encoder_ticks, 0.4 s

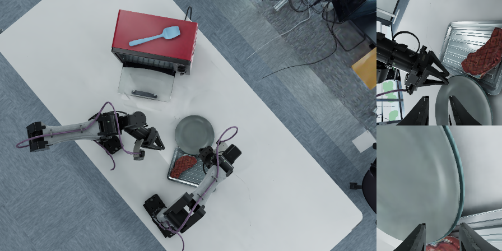R joints 9 112 71 -53 -27 3, 315 -104 47, -12 44 -89, 5 -89 -45, 26. L joints -25 48 31 -20 41 89, 184 21 197, 26 -85 -46, -56 26 -79, 15. Camera 286 -36 1358, 3 6 -100, 81 -58 0
2149,3319,2860,1445,1741,2084,26,1766,2599,2399,1820,2516,3064,15

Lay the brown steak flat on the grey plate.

2268,3089,2779,1350,1970,2242,84,1766,2599,2399,1820,2516,3064,15
